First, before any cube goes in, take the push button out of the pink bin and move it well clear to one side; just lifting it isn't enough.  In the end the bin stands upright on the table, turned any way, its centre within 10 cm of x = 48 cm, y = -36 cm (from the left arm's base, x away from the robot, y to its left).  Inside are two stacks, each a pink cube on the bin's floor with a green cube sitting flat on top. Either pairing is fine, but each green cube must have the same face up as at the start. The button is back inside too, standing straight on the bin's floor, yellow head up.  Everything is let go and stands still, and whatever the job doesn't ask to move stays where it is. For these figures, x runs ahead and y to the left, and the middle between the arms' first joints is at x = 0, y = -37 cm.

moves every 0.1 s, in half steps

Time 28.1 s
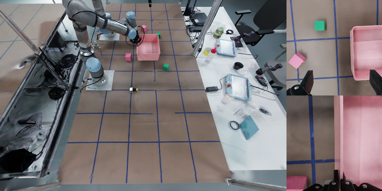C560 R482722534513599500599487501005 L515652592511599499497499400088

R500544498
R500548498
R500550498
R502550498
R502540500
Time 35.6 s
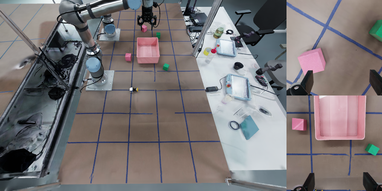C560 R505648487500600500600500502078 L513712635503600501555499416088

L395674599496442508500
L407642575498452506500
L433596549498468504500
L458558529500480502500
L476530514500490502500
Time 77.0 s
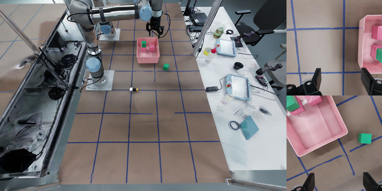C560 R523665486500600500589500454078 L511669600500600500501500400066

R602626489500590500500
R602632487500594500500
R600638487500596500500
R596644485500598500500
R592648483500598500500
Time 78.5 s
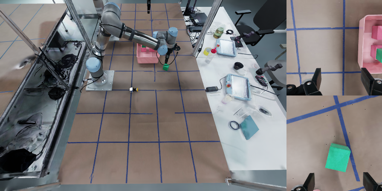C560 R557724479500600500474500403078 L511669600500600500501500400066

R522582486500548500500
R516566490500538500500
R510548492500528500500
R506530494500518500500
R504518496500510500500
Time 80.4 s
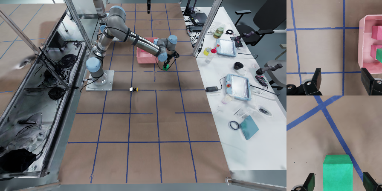C560 R560740478500600500451500413078 L511669600500600500501500400066

R494542504
R496532504500504500460
R498520502500502500460
R498512502500502500460
R500506502
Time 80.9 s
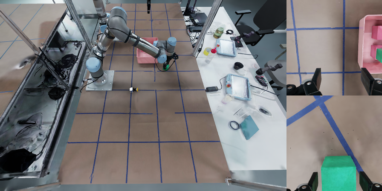C560 R559745478500600500450500413061 L511669600500600500501500400066

R500504502500500500460
R500502502500500500460
R500500502500500500460
R500500500500500500460
R500500500500500500460
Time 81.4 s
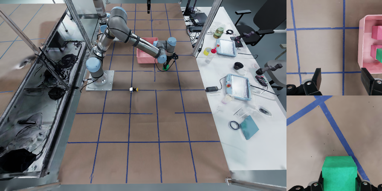C560 R559745478500600500450500413046 L511669600500600500501500400066

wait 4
R500474500
R500450500
R494406518500490500490
R493366538500480500490
R481350570500464500490
R473344594500452500490
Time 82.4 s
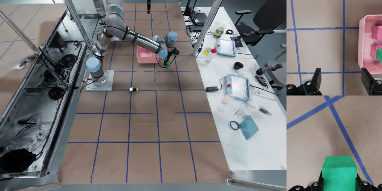C560 R558734481499600500454500411045 L511669600500600500501500400066

R477380580500458500490
R469390596500454500490
R463396609500450500490
R454392625500442498490
R446386637500438498490
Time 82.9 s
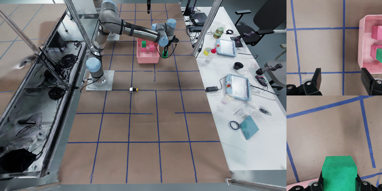C560 R554717496499600500478500403045 L511669600500600500501500400066

R456410609500450498490
R452408611500464498490
R446406613500476500490
R457424589500486500490
R467444564500492500490
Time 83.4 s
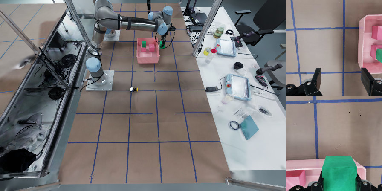C560 R546702515499600500500500400045 L511669600500600500501500400066

R481464536
R490478518
R496486508
R498490504
R500492502
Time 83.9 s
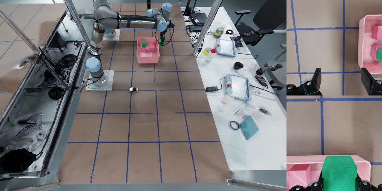C560 R544699518499600500501500400045 L511669600500600500501500400066

R500496500
hold
hold
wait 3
R481534540
R428602627
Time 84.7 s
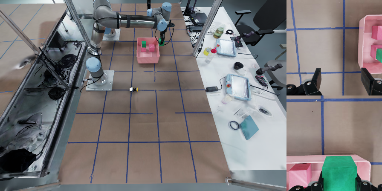C560 R544698519500600500501500400045 L511669600500600500501500400066

R365666710
R373654692
R398618645
R404602619
R433570577
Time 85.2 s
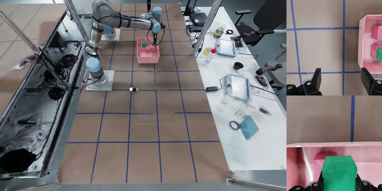C560 R528718544500600500501500400045 L511669600500600500501500400066

R453548553
R470530530
R484518516
R492510508
R496508504
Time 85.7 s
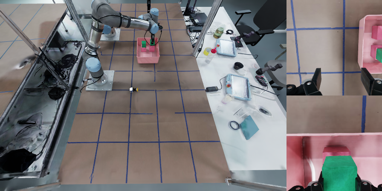C560 R523723549500600500501500400045 L511669600500600500501500400066

R498504502
hold
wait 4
R500510498
R500522498
R500534498
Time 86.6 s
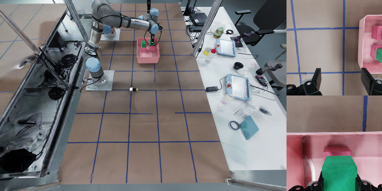C560 R523724549500600500501500400045 L511669600500600500501500400066

R500538498
R500530498500500500521
R500520500500500500521
R500512500500500500521
R500506500500500500521
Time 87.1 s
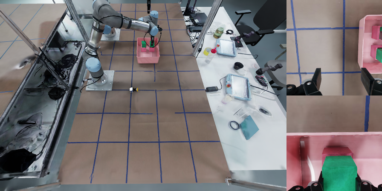C560 R523728549500600500501500400054 L511669600500600500501500400066

R500504500500500500521
R500502500500500500505
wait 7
R500464500
R500430500
R494388480494502506500
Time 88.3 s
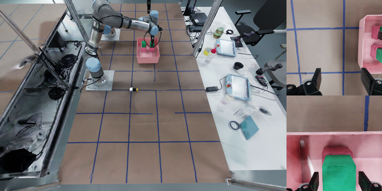C560 R523726549499600499501499400066 L511669600500600500501500400066

R487352462486502510500
R475342430478504524500
R477374436480504522500
R467378418476504530500
R475412436482504524500
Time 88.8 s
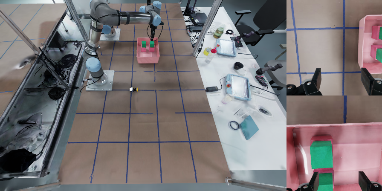C560 R520706541489599490500490400066 L511669600500600500501500400066

R481438454488502518500
R488462472492502510500
R494478486496500506500
R498488494
R500492496
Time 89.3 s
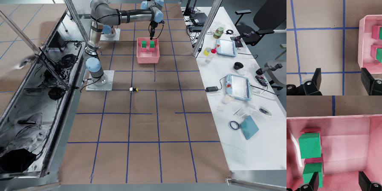C560 R518700536482597486500486401066 L511669600500600500501500400066

R500494498
hold
hold
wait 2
R506508484
R517522436496500504500
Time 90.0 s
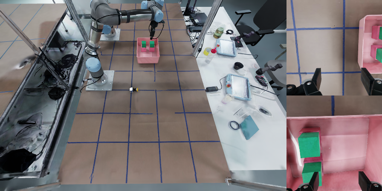C560 R518700535482597486500486401066 L511669600500600500501500400066

R530542362494502510500
R537564273490502518500
R529556300490502516500
R518570236490502524500
R507554298492502520500
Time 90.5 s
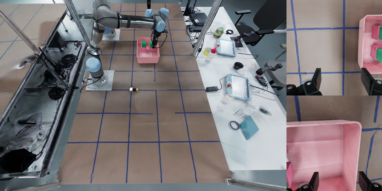C560 R523708508474595482501481402066 L511669600500600500501500400066

R486568232494502528500
R483552292496502522500
R452568229498502532500
R455552291498502524500
R416566233502504534500
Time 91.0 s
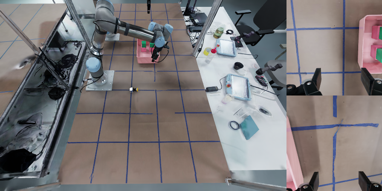C560 R519717472461590480502479402066 L511669600500600500501500400066

R427550297502504526500
R383560254508504536500
R403546315508504528500
R359552284512504534500
R323556276519506538500
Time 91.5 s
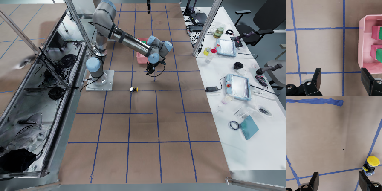C560 R505726438447583484504483401066 L511669600500600500501500400066

R350544322516504532500
R326544330522506534500
R322538356524506532500
R328532378524506528500
R357524408520506522500
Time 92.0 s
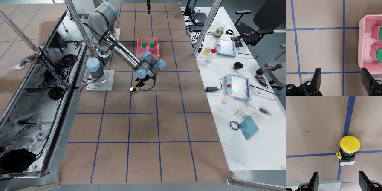C560 R482732415434575493503494400066 L511669600500600500501500400066

R401516441514504514500
R440510467510502508500
R468504484506502504500
R484502494
R492500498
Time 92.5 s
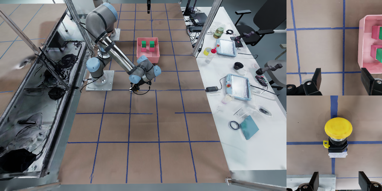C560 R469734407429571499501500400066 L511669600500600500501500400066

hold
hold
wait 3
R502512500
R502524500
R502536500
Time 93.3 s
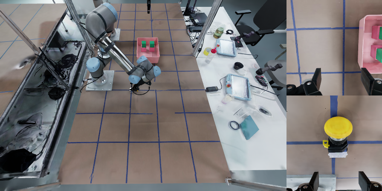C560 R469734407429571500501501400066 L511669600500600500501500400066

R502546500
R502550500
R504552500
R504552500
R502544500
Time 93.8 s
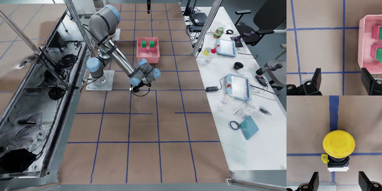C560 R469741407429571500501501400066 L511669600500600500501500400066

R502532502500500500460
R502520502500500500460
R502512502500500500460
R500506500
R500504500498500500460
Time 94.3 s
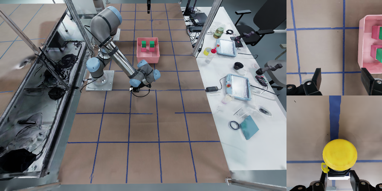C560 R469744407429571500501501400038 L511669600500600500501500400066

R500504500498500500460
R500502500500500500467
R500502500500498500467
R500502500500500500467
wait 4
R500478500
R500452500
R508410518494496494490
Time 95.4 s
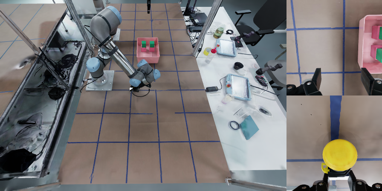C560 R469742408429571500501500400034 L511669600500600500501500400066

R518372534488494486490
R518390534488494486490
R514418526490496488490
R508450516494498492490
R504474508
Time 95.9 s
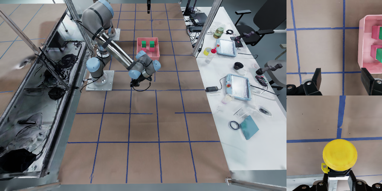C560 R471729411433574494503495400034 L511669600500600500501500400066

R502486504
R502492502
R502494500
hold
hold
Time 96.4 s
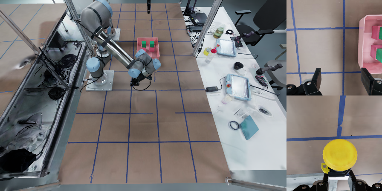C560 R472727412434575494503495400034 L511669600500600500501500400066

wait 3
R504504502498500498490
R518508510494498494490
R542514519488494484490
R569520537482492474490
R599524557475488460490
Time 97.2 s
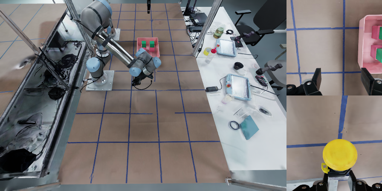C560 R476728414439578489504490401034 L511669600500600500501500400066

R625524580471486448490
R647518606469486436490
R666508638471486424490
R674494668475484416490
R677478702483484408490
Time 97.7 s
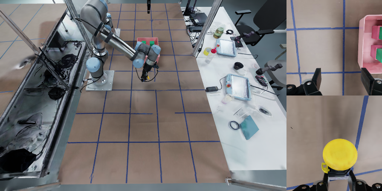C560 R498731430469591473505473404034 L511669600500600500501500400066

R634476664489488428490
R625462688497488424490
R613446710503488420490
R605428745511486414490
R579438699511488430490
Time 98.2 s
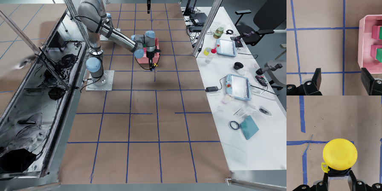C560 R519725460511595470500470405034 L511669600500600500501500400066

R563426717519488430490
R543414725525488430490
R527402742531486430490
R513418692527490446490
R499414690529488448490
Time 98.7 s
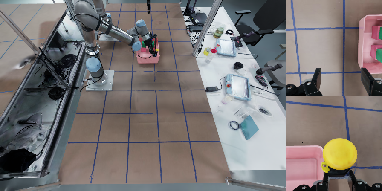C560 R526713492545588482497482402034 L511669600500600500501500400066

R484416676531488454490
R476416668531488456490
R472424648529490462490
R474440614524492472490
R481460574516494482490
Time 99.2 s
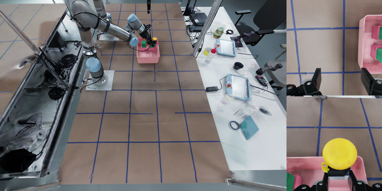C560 R523702516563578498500497400034 L511669600500600500501500400066

R487476542510498490490
R492488522506498494490
R496494510
R498496506
R498498502
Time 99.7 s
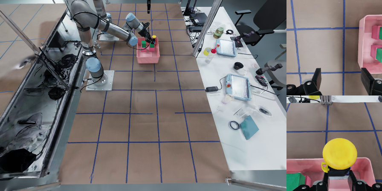C560 R522699519565576501501500400034 L511669600500600500501500400066

hold
hold
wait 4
R502512502
R508546504
R514594508
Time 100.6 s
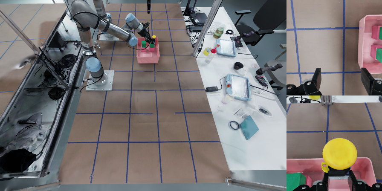C560 R522701520566575501501501400034 L511669600500600500501500400066

R516646510
R514688508
R506712502
R494714496
R486694490
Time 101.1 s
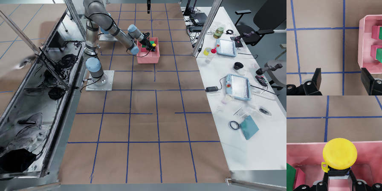C560 R524724521566575501501501400034 L511669600500600500501500400066

R482652488
R486602490
R490562492
R494534496
R498518498
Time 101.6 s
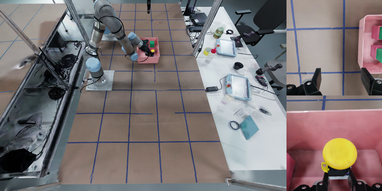C560 R522742520566575501501501400034 L511669600500600500501500400066

R500510498
R500506498
hold
hold
hold
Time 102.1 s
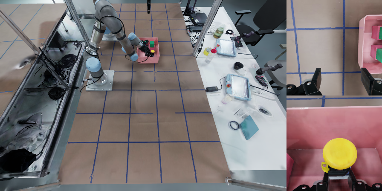C560 R522743520566575501501500400034 L511669600500600500501500400066

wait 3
R500500500
R500502500
R500504500
R500506500
R500508500
R500508502
R500510502
R500510502
R500508502
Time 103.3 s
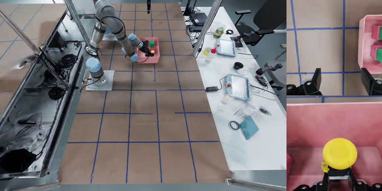C560 R522745519566575501501500400034 L511669600500600500501500400066

R500508502
R500508502
R500508500
R502506500
R502506500
